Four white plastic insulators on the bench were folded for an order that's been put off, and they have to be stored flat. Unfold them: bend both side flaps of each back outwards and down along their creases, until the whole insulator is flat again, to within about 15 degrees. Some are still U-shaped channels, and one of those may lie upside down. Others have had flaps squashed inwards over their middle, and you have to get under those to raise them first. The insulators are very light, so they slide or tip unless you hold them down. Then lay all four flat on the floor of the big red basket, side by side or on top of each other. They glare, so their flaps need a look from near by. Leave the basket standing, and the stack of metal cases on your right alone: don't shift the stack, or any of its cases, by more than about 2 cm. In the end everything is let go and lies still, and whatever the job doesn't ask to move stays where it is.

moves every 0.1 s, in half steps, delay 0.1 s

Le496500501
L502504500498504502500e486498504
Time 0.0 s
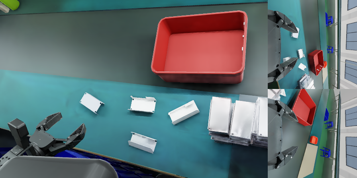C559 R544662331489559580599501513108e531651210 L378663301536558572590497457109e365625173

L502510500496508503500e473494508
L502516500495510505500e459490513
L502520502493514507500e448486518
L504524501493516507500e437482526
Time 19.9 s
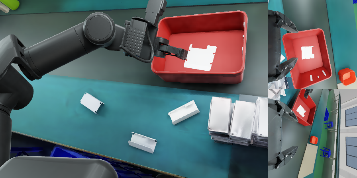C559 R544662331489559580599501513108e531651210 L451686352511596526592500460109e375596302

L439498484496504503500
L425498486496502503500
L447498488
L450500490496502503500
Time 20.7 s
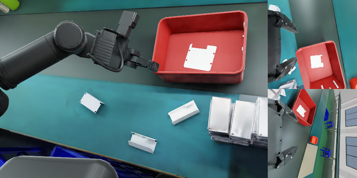C559 R544662331489559580599501513108e531651210 L426687345509598519590500457109e358593297

L441508483494504503500
L426512483
L449506488498500500500
L451510486496502501500
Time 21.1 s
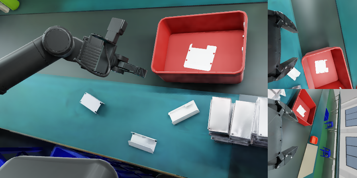C559 R544662331489559580599501513108e531651210 L415689342508598516590500456109e351592293

L440516481494504503500
L428520479495504505500
L451512486
L453514485496502501500
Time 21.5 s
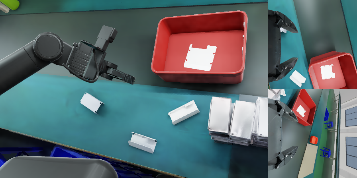C559 R544662331489559580599501513108e531651210 L403692339506599513588501453109e345592289

L442520481494504501500
L430524479495504505500
L451518486
L453518483494502503500
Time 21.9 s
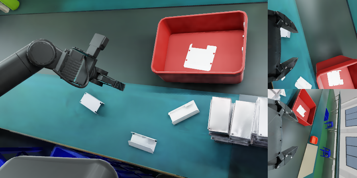C559 R544662331489559580599501513108e531651210 L392696336505599510587501450109e341592285

L442520479494504503500
L428524479494504503500
L451518484
L453516485496502503500
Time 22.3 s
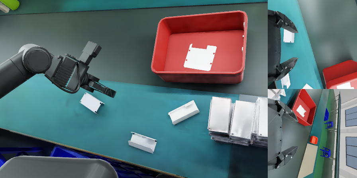C559 R544662331489559580599501513108e531651210 L382700333504600506585500448109e338592282

L443520483496504503500
L433524476494502503500
L452518481
L459514486496502503500
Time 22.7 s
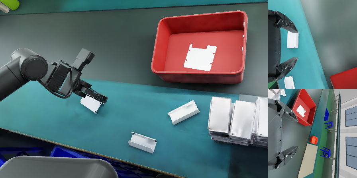C559 R544662331489559580599501513108e531651210 L372704330502600504584500446109e335592279

L462512488
L464512488496502503500
L470510491
L477508494
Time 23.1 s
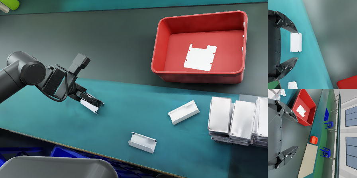C559 R544662331489559580599501513108e531651210 L364707327501600501582500443109e333592277

L479506493
L483506495498500502500
L487504496
L489504496
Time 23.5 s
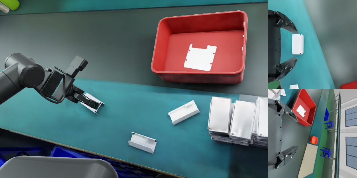C559 R544662331489559580599501513108e531651210 L361708327500600501582500443109e332592276

L489504496
L487504496
L489504496
L491502497
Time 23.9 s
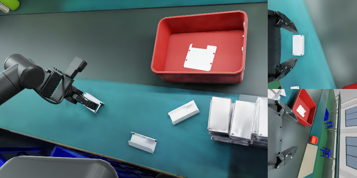C559 R544662331489559580599501513108e531651210 L359708326500600501582500443109e332592276

L496500499
hold
hold
L502512500
L504522501
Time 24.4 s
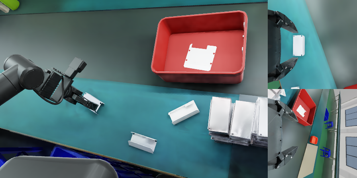C559 R544662331489559580599501513108e531651210 L359709326500600501582500443109e332593275

L504528497
L500526498
L498510498498500500492
L500496500498500500492
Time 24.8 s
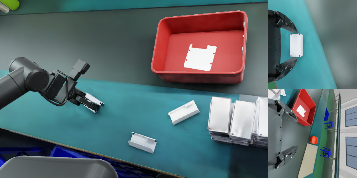C559 R544662331489559580599501513108e531651210 L360713326500600500582500443108e333594277

L501490504500500500480
L501490504500500500483
L502494502500500500489
L502498502500500500489
